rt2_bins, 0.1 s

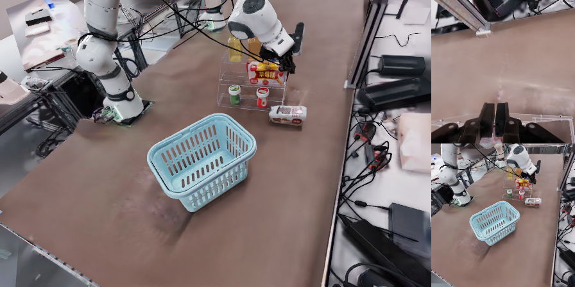R 722 312 176, 31 45 -84, 12 -89 -44, 0. Camera 878 -606 743, -37 56 -74, 90 42 -13

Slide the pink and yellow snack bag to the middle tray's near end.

0 127 128 128 128 128 128 253
